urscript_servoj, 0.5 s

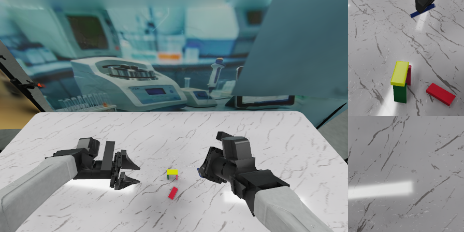R joints 9 95 64 -19 -10 28, 393 -108 102, 60 28 -75, -12 -90 -43, 16. L joints 7 114 78 -49 67 85, 389 132 83, 15 -91 -39, -99 -16 -1, 46. Camera 182 -12 619, 69 1 -72, 1 -100 -1
servoj([0.1584, 1.6503, 1.1118, -0.3260, -0.1820, 0.4894]) # right
rq_move(200) # right
servoj([0.1251, 1.9948, 1.3634, -0.8484, 1.1715, 1.4857]) # left
rq_move(95) # left

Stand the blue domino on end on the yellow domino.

servoj([0.2192, 1.8840, 1.5611, -0.8675, -0.1916, 1.1337]) # right
rq_move(254) # right
rq_move(96) # left
